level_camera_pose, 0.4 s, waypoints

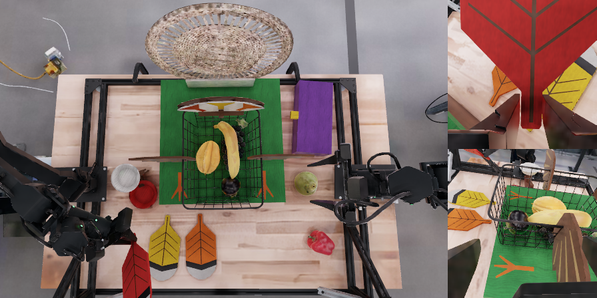R 217 613 1, -88 48 0, -8 -13 99, 79. L -256 743 -155, 63 65 -43, -77 43 -47, 15. Camera 920, 1 99 13, 100 -1 0
R554653250412548500492487599079 L436686211563565457423543453015

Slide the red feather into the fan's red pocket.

R554653250412548500492487599080 L454676220586546477454550427000
